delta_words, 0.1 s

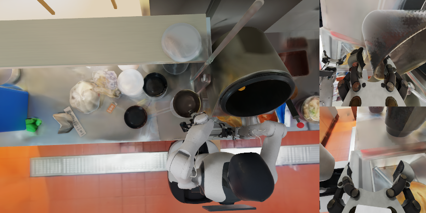R 451 1506 -93, -94 33 9, 10 0 100, 121. L 232 1294 26, -14 96 23, -50 -27 82, 55. Camera 1579, 0 100 7, 100 0 0

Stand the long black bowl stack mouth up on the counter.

R right 0 L down 1 tipaway 0 close 40
